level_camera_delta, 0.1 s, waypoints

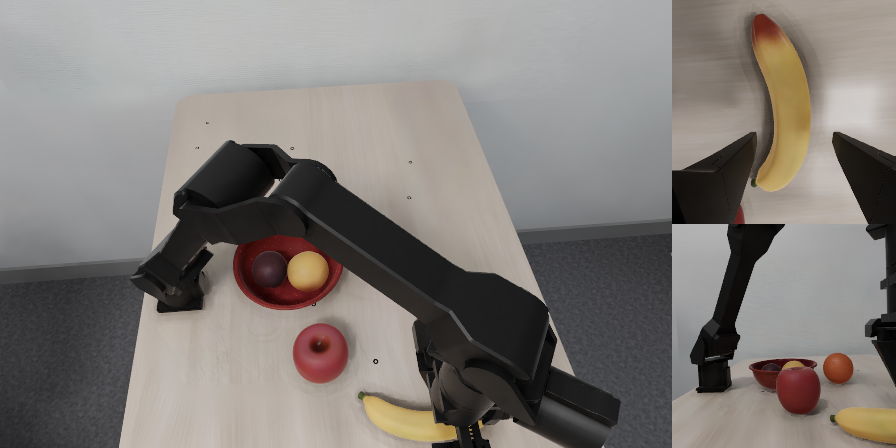R 124 573 140, 0 100 1, 6 1 -100, 60. Camera 633, 0 80 60, 100 0 0

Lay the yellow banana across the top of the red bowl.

R500510500499500500499
